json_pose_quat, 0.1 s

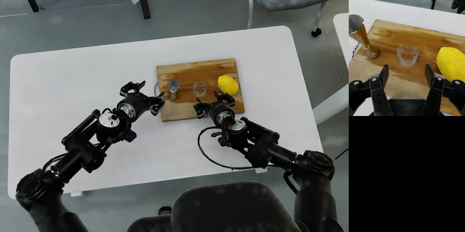R 484 -117 105, 72 20 -66, 26 -97 0, 67. L 500 74 208, 64 -51 -57, 63 78 0, 73. Camera 98 48 1206, 29 -3 -96, -11 -99 0
{"right": {"position": [0.484, -0.117, 0.105], "rotation": [0.056, -0.904, -0.119, -0.408], "gripper": 0.067}, "left": {"position": [0.500, 0.074, 0.208], "rotation": [0.435, 0.293, 0.837, -0.154], "gripper": 0.073}}

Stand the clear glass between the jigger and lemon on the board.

{"right": {"position": [0.468, -0.124, 0.108], "rotation": [0.054, -0.905, -0.118, -0.405], "gripper": 0.068}, "left": {"gripper": 0.074}}
